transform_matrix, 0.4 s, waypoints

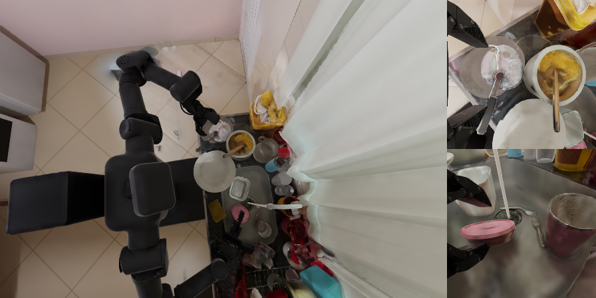R 375 -209 61, 38 52 -76, -45 -62 -64, 70. L 270 317 234, 30 -18 -94, -60 -80 -3, 108. Camera 297 -35 1223, 3 21 -98, 99 -12 0
right matrix: 0.810 -0.449 0.379 0.375 -0.587 -0.620 0.521 -0.209 0.001 -0.644 -0.765 0.061; gripper: 0.070
left matrix: 0.746 -0.596 0.296 0.270 -0.569 -0.802 -0.181 0.317 0.346 -0.034 -0.938 0.234; gripper: 0.108

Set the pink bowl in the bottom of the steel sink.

right matrix: 0.811 -0.446 0.379 0.364 -0.585 -0.623 0.520 -0.230 0.004 -0.643 -0.766 0.079
